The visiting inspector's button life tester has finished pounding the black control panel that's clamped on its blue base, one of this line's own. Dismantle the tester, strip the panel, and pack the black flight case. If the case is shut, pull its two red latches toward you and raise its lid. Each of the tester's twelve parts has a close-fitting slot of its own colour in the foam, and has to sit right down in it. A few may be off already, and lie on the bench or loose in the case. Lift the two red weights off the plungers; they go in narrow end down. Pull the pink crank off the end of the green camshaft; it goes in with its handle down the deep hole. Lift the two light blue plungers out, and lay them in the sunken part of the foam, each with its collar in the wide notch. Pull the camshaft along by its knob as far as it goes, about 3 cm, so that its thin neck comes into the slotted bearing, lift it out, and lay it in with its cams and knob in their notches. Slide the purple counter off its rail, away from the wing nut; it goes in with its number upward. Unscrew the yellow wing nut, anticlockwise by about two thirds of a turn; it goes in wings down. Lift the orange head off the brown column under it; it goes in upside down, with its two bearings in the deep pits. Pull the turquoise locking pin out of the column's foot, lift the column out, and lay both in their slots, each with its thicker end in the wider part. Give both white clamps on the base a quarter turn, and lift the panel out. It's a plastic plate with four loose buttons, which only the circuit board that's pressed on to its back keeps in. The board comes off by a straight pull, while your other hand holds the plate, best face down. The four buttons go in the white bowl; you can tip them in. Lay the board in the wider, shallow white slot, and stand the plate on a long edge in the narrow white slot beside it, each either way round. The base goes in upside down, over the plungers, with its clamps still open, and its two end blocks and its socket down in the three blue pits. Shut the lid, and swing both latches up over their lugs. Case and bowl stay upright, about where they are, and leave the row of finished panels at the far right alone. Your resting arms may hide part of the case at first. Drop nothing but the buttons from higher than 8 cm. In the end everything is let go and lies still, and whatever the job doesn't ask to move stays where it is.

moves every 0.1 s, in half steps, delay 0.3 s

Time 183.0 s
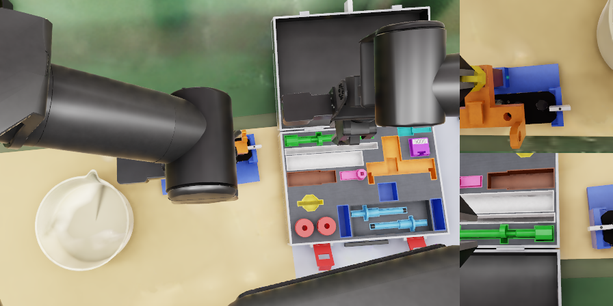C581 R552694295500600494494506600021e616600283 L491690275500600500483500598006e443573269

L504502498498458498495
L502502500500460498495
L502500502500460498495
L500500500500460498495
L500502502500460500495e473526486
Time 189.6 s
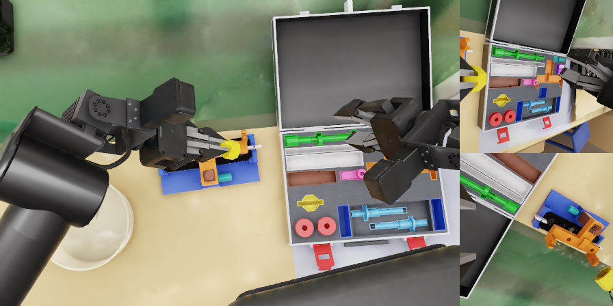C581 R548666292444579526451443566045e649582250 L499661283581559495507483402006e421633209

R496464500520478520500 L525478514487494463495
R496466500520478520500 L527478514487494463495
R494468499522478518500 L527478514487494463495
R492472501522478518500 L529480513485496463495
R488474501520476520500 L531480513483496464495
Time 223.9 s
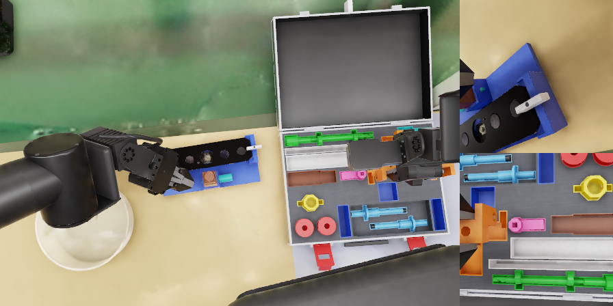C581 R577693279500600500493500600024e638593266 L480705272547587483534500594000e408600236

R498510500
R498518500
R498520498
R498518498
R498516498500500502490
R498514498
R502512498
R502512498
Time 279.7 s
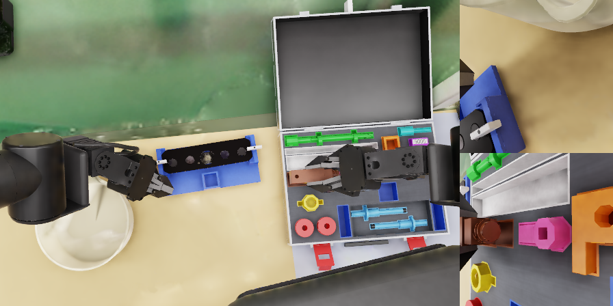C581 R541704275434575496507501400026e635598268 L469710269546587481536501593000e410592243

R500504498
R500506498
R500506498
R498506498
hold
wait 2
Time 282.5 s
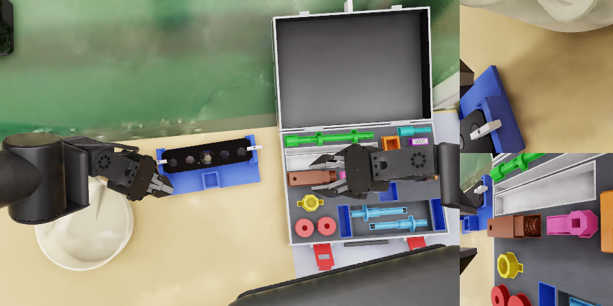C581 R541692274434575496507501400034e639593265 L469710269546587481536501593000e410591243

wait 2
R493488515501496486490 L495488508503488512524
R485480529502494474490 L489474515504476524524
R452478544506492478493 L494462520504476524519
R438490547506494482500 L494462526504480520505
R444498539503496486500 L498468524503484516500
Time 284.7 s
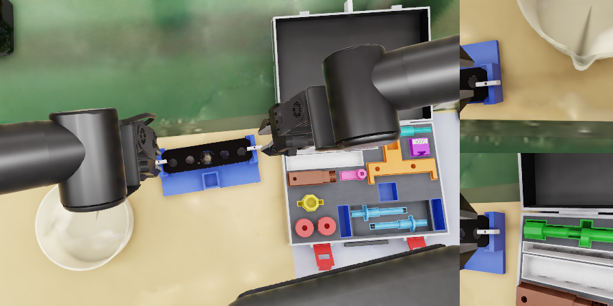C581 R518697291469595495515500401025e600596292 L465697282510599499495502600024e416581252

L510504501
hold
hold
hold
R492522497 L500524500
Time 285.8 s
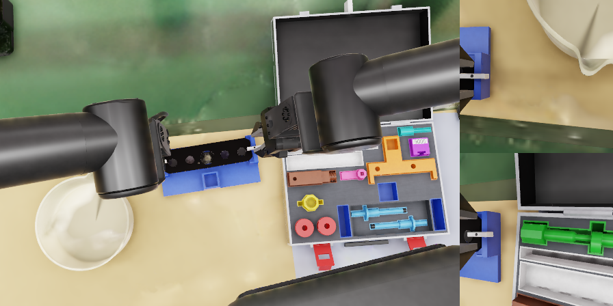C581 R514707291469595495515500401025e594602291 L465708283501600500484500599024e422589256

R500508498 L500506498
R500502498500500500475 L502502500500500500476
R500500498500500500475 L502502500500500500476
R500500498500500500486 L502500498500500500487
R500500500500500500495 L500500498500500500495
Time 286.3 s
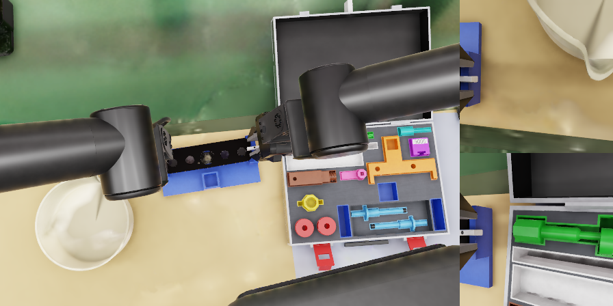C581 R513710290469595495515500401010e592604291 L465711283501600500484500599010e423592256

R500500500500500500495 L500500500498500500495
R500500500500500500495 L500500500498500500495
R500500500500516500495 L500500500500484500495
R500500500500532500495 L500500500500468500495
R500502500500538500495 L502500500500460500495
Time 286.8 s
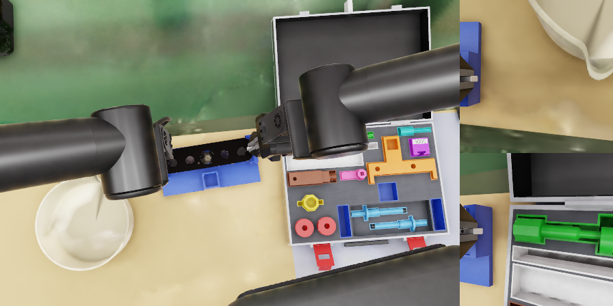C581 R513710290470595496513500401006e592606290 L465711283500600500482500598006e423594256

R500502500500538500495 L502500502500460500495
R500500500498540500495 L502502502500462498495
R500500500498540502495 L500502502500462498495
R500502500500540502495 L500500502500460498495
R500502500500538500495 L500500502500460498495
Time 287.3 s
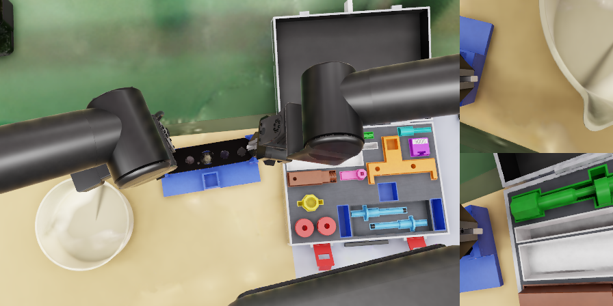C581 R513710290470595506483501401006e594611287 L465711283500600500453500588006e422598253

R500502500500538500495 L500500502498460498495
R500502500500540502495 L500500502498460500495
R500502498498540502495 L500500502500460500495
R500500498498540502495 L500502500500460498495
R500500500500540500495 L500502500500460498495
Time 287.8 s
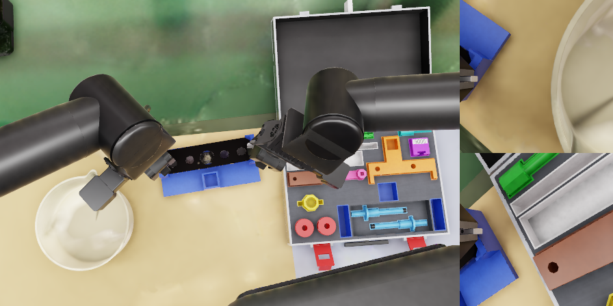C581 R513710290474595516450501414006e597618282 L465711283500600500425500566006e420603249

R502502500500538500495 L500502502500460498495
R500502498500538500495 L500500500500460498495
R500502498500540502495 L498500500500460498495
R500502498498538502495 L498500500500462500495
R500500498498538502495 L498500502500460500495
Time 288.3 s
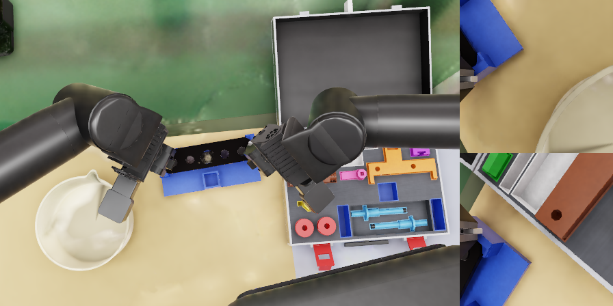C581 R514710291481595524423501437006e599624276 L465711283500600500407500536006e418607245

R500500498500540500495 L498502502500460498495
R500502496500540500495 L498502500500462498495
R500502496498538500495 L496500498500462500495
R500502496498538500495 L496500498500460500495e489520467
R500502496500522500495e494522475 L496500498500478500495e494516477
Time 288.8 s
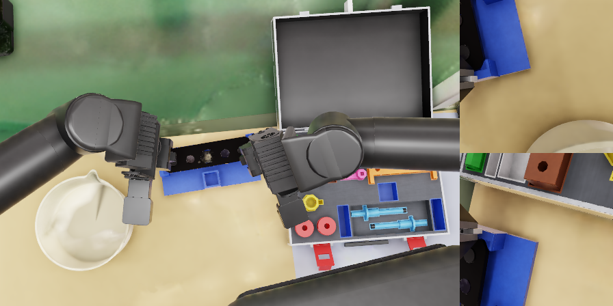C581 R514710291491595530404500471006e598631269 L465711283500600500400500497006e415610239

R500502496500506500495e499512484 L498502498500494498495
hold
hold
R502500500500500500514 L500500500500498500514
R502500500500500500513 L500500500500498500513
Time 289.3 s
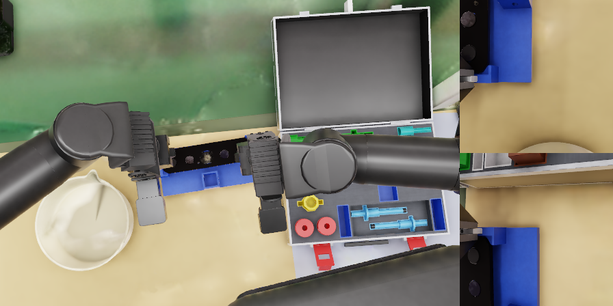C581 R513710290495595531401500484006e597634265 L464711283500600501401500484006e414612236

R502500500500500500511 L500500500500500500510
hold
hold
hold
hold
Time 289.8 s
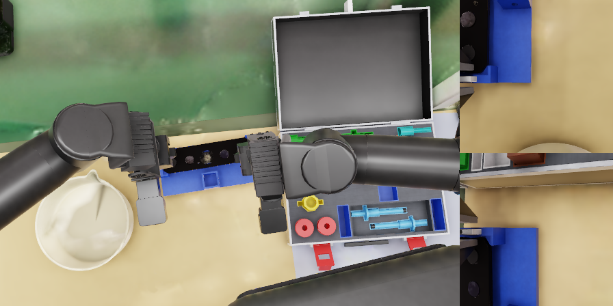C581 R514710290495595531401500484018e598634265 L464711283500600501401500484017e413612235

R500480500 L500480500
R500460500 L500460500
R498430502 L498428504
R497408506 L497408506
R495438508 L499440508
R495478506 L499480508
hold
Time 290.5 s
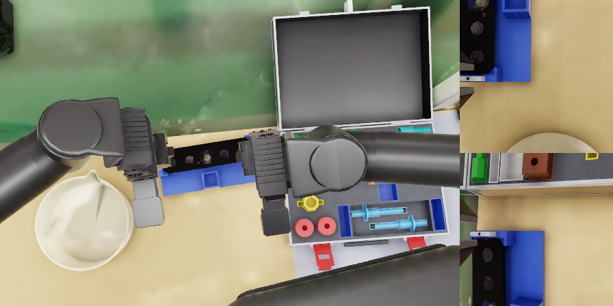C581 R514698289496595530401501484018e599633267 L464699282500600500401500484017e411609234

hold
hold
R506478499497500514500 L500498500495486493540
R512456497493500530500 L500496498487472485540
R530444507493502534500 L498498500487466483535
R539440509493502532500 L500500500487468485516
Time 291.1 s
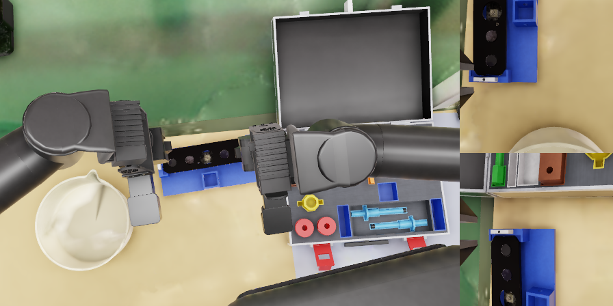C581 R514692290488595529402493484018e606629267 L465696283504600498403504478039e409607233

R527462508496502520500 L500502498493480489506
R527464510496500520500 L502504502493480489500
R530456507491498529500 L506504499489472485500
R531468515496502518500 L502504500493480491500
R521480510496502518500 L502506498491480489500
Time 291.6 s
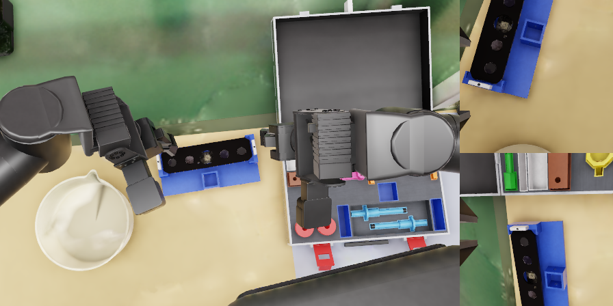C581 R520680291464590523407467485018e622621264 L466695283518598491412512454063e408607230

R512478503493500532500 L508504501487472483500
R517488508496502518500 L504508500487466483500
R512500501 L506510501487466485500
L508512499487468485500
L508510499487468483500
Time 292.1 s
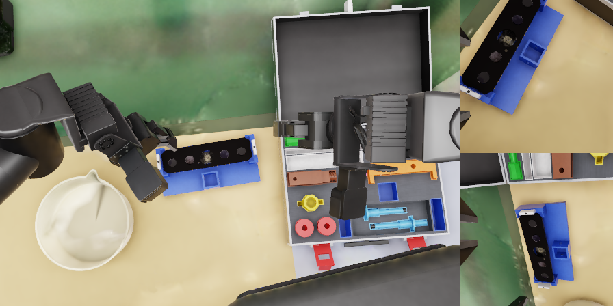C581 R525675293449583520414450487018e632613260 L468696283534593488428517433063e407609228

L508512499485466483500
L506514499485466483500
L508514499487466483500
L506514499487466483500
L508512499485468483500
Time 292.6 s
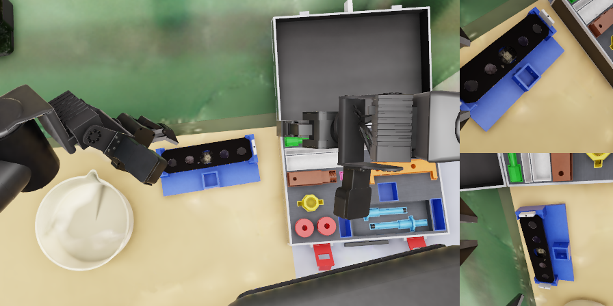C581 R525675293449583520414450487018e633613260 L471698284551585490454518413063e407612224

L506514499485468483500
L508514499487466483500e502520472
L506514497485466483500e503520470
L507514495485466483500
L504514496485466485500
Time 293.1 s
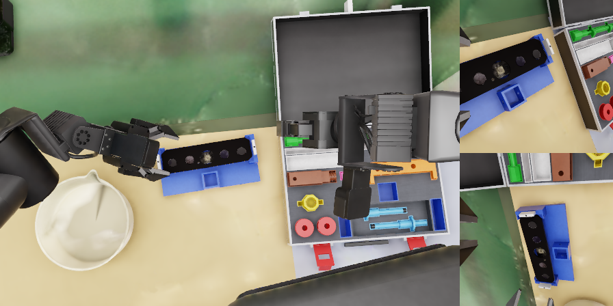C581 R525675293449583520414450487018e633613260 L473700285565576498481513403063e407614220

L504512496485468483500
L504510496487468483500
L500510496493480491500
L499506494496496498500
hold
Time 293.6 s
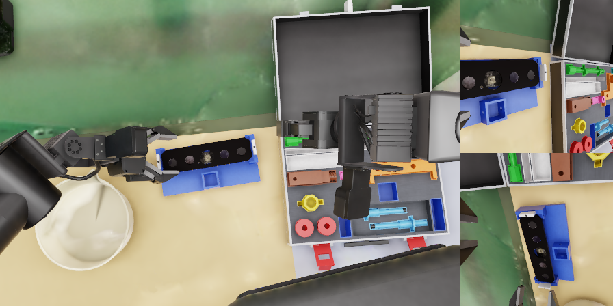C581 R525675293449583520414450487018e633613260 L474702285575565511514501401063e407618214

hold
hold
hold
hold
hold
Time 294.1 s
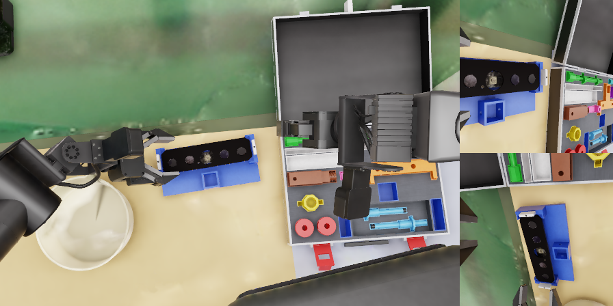C581 R525675293449583520414450487018e633613260 L474703285576564511515500401063e408619213

hold
L496514498
L492528497500498500500
L502532496
L516526497
L524520500
L522520500
L528526502
L534532503
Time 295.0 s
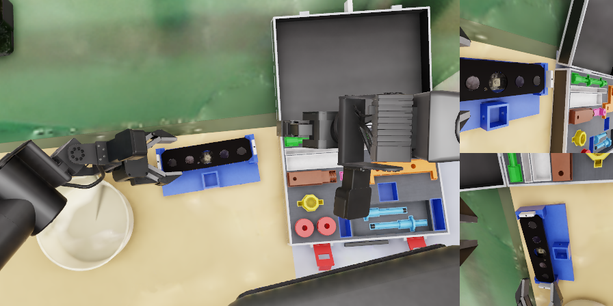C581 R525675293449583520414450487018e633613260 L476708285576564512516500401063e411622215

L532528501
L524524498
L510514499
L504506498
L500502498500500500460
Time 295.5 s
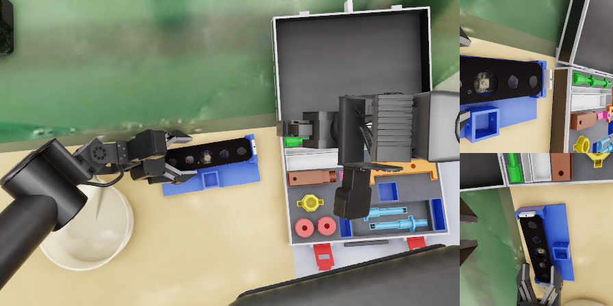C581 R525675293449583520414450487018e633613260 L483714286576564512516500401063e415625217

L500502498500500500460
L500502498500500500460
L500504498500500500460
L500504498500500500460
L500502498500500502460
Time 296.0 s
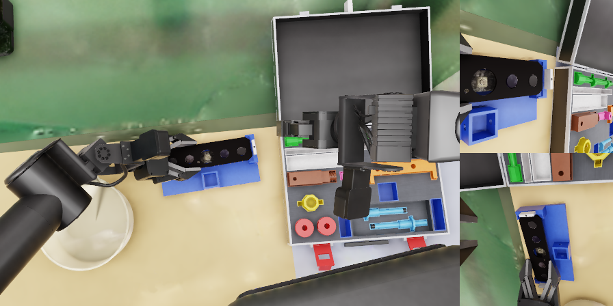C581 R525675293449583520414450487018e633613260 L483714286576564512516500401050e415626217

L500490498
L498478498
L498452500
L498432504
L497420508
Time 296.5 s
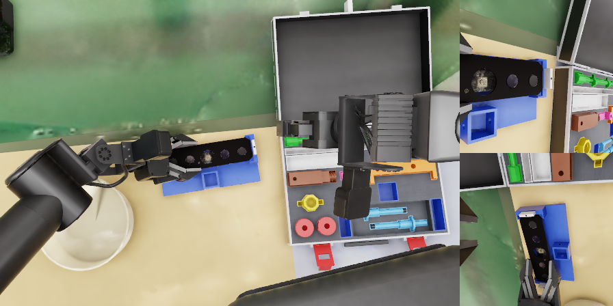C581 R525675293449583520414450487018e633613260 L483713285575565511516499401050e414624217

L497422508
L497450506
L498480504
L498496502e503504494
L498496502
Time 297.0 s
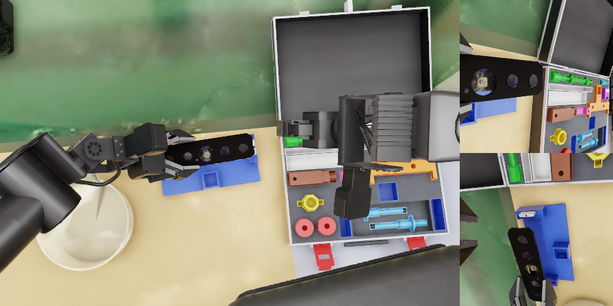C581 R525675293449583520414450487018e633613260 L483697286575565512516500401050e408618214

hold
hold
L502496502
hold
hold
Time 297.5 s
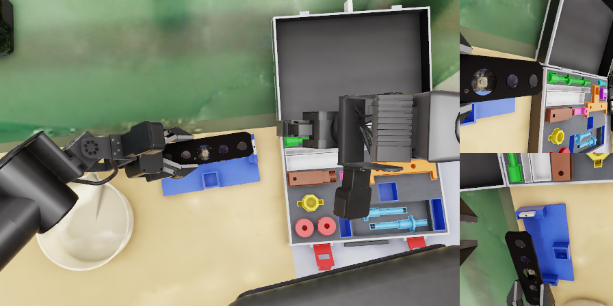C581 R525675293449583520414450487018e633613260 L483697286575565512516500401050e407618213

hold
hold
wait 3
R502496500488510501522 L500494500514506501490
R504490498474518500522 L500486500530514503490
R504484500470522499515 L500482498536516505490
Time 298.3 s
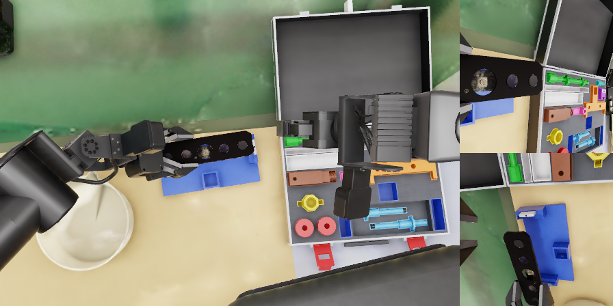C581 R525675292449584519414450490021e633613260 L483696286575564512514502401050e407618213

R502480502472522502500 L500482498534516505490
R500478502472522502500 L504478498534516505490
R500478502470522499500 L504478498536514505490
R498476504470522501500 L506476497536516503490
R497472506472522502500 L507478495534516505490
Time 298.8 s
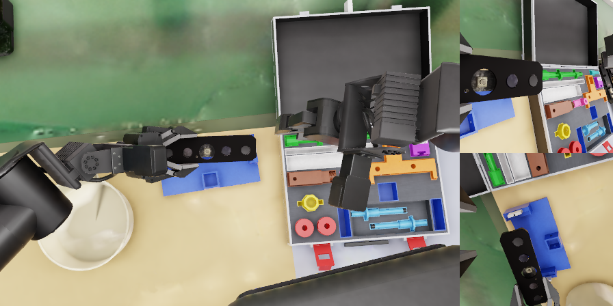C581 R526671291452587505415452521039e633613260 L485691287575562522499534406050e405616211

R498472504472522500500 L508476499534516505490
R494472501472522502500 L512474497534516503490
R492470501470522501500 L512474499534516505490
R494470501470522501500 L512472499536516505490
R492472503472522502500 L512468503536516503490
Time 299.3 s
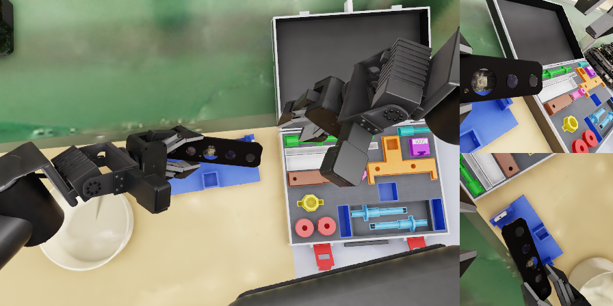C581 R526664291451587489422462550039e631614261 L488685286577557529484561423050e404614209

R494472503472522500500 L512468501536516503490
R490472499470522501500 L514468501536514505490
R490472501470522501500 L514470499536516505490
R490476501472522502500 L516470499536516503490
R490478499472522502500 L514470501534516503490e499502492
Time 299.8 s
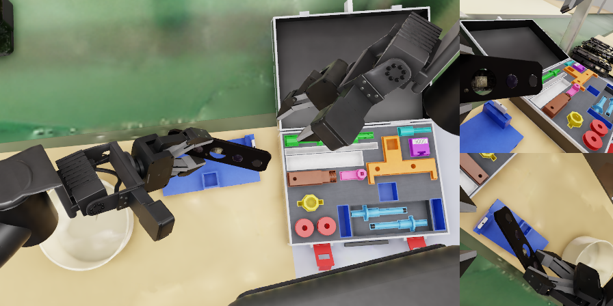C581 R525658291448582477434478572039e629615263 L491679285579551535472580447050e403612208

R490480497470522501500 L516468499536516505490
R488480499470522501500 L518470500536516503490
R488484499470522501500 L518472496534516503490
R488486499470522501500 L516474497534516505490
R488490499470522499500 L516472497536516503490
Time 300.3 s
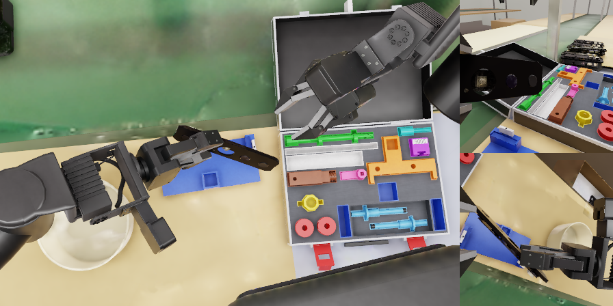C581 R523653290441573465452503588039e625619263 L496671285583542538461591484050e402612207

R488494499470522499500 L516472499536516503490
R488498497470522501500 L514474499534516505490
R488502497470524501500 L514474499534516503490
R492502499482514500500 L514474501536516503490
R496500502496504502500 L514476499536516505490
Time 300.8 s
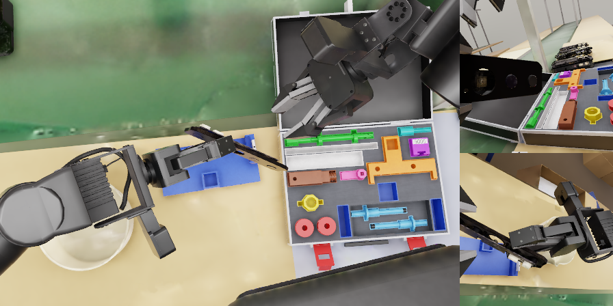C581 R520651289435564459468527591039e622622263 L500666284586534537458589516050e402611207

L514478499536516503490
L514478499536516503490
L514482497534516503490
L512484495532516503490
L508490499520510502490
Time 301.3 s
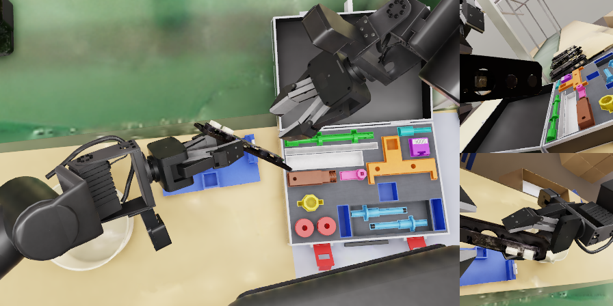C581 R520651289432560458474534590039e620625262 L503660284590526534459576551050e402612207

L508490499522510502490
L508488499532516505490
L508490497534516505490
L506492501534516503490
L504496498534516503490
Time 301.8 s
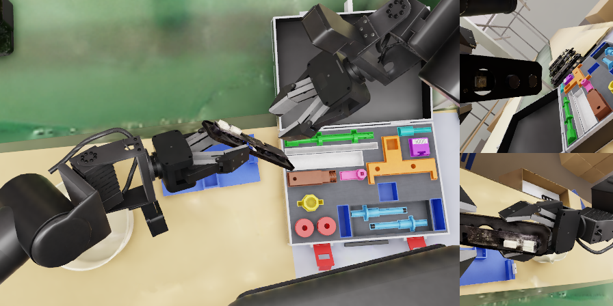C581 R520651289432560458474534590039e620625262 L506657283594521528465558573050e403613208

L502498500534516505490
L500500498518510504490
hold
hold
hold
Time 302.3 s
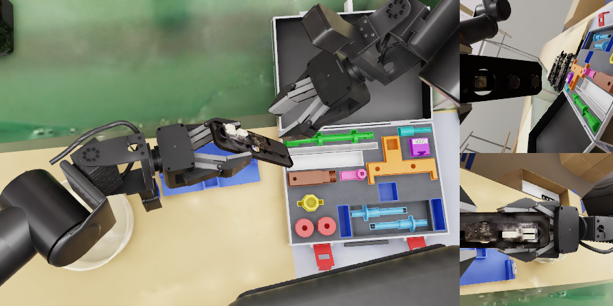C581 R519651289432560458474534590039e619625262 L507656283596518522473534590050e404614209

R485514493
R467528485
R460536474
R462536473
R472528477
R479520482
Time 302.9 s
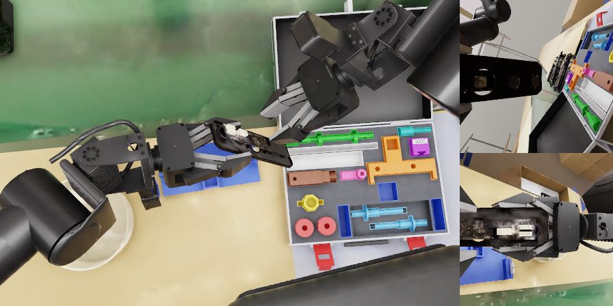C581 R513656286431560459474533591039e617628261 L507656283596518521474534590050e404614209

R489510493
R496504496
R500502500498498500461
R500502500500498500461
R500500500500500500474
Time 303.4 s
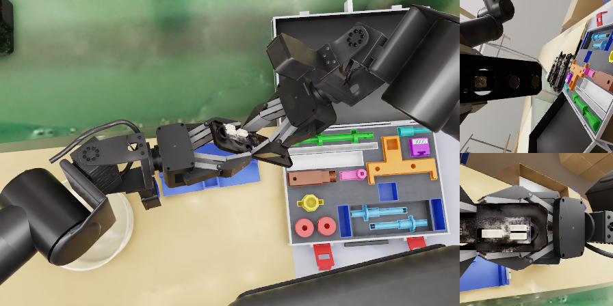C581 R510659283432560458474534590039e613631260 L507656283596518521474534590050e404614209

R500500500500500500476
R500500500500500500476
R500500500500500500476
R506496503
R510494505
R511490507
R513490509
R523482516
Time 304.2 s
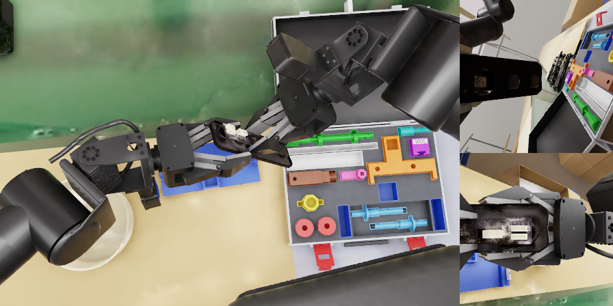C581 R510659283432559457473534590025e614630261 L507656283596518521474534590050e404614209

R530474521
R532470523
R532470521
R521482514
R507494507
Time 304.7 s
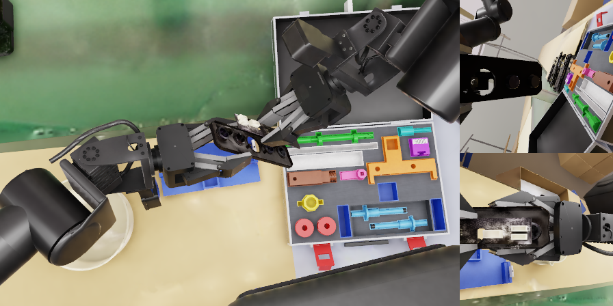C581 R517654287432559457473534590025e617628261 L507656283596518521474534590050e404614209

hold
hold
R512482477507500489490 L474498496
R524466456512500477490 L451498490
R522462456516498479490 L447500491
R530490458516500477490 L443502487
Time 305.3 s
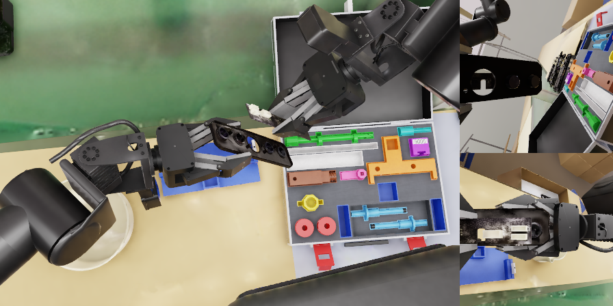C581 R520651286435565459476534591025e620625263 L504656282596517521475534591050e402612207

R544516456519502472490 L433500484
R535516467514500479490 L447504489
R532528479510498483490 L455504492
R538548483512500481490 L453502490
R544558478512500477490 L445506489
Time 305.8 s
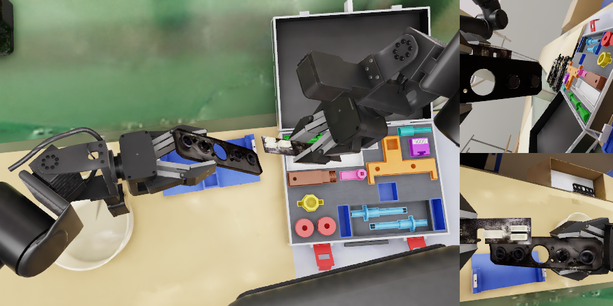C581 R528650276449580469482526595025e623620264 L491656280596518521474534590050e399606202

R530538483505500484490e516482501 L466504493
R525540488505500486490e514482501 L488502497
R530552501511502485490
R537566493510500481490
R527546492505500486490
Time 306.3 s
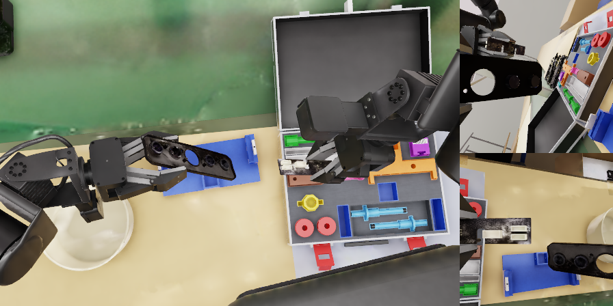C581 R536662274462590478487518597025e626617264 L483656278596518521474534590050e397602199

R524548498505500486490
R526562506509502485490
R530570503508500483490
R522550500505500486490
R517548508505500486490
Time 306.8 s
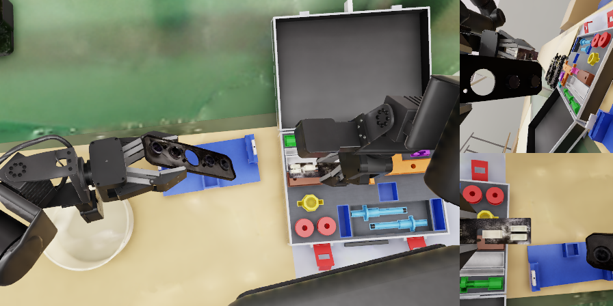C581 R543677274474596486490512599025e627616264 L483656278596518521474534590050e397602199

R515560515509500485490
R517566516510502483490
R511550509505500486490
R505540512505500488490e476504518
R502536520507500491490
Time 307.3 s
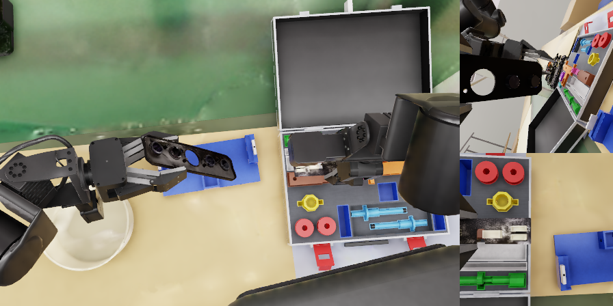C581 R547690277486599493492506599025e624618265 L483656278596518521474534590050e397602199

R500530520505500490490
R501526514505500492490
R499520512505500492490
R501516508503502494490e482492522
R501512512503502494490
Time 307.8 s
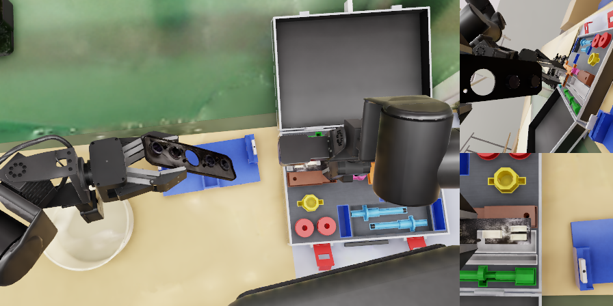C581 R548699281495600497492503600025e619619269 L483656278596518521474534590050e397602199

R501510514
R499512510502500496490
R499514508504500496490
R500510504
R502504500
